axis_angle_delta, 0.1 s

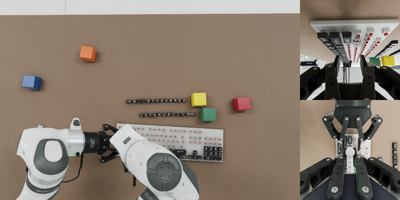R 375 96 147, 2 34 -94, 100 -7 0, 15. L 380 107 60, -7 -81 -58, 100 -9 0, 42. Camera 457 4 867, 11 0 -99, -1 -100 0

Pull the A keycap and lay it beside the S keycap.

right position: 0.0 0.0 0.0; rotation: 0.61 -0.76 -0.20 0.3; gripper: 0.0
left position: -0.3 -0.1 1.8; rotation: 0.16 0.34 0.92 1.4; gripper: 4.2
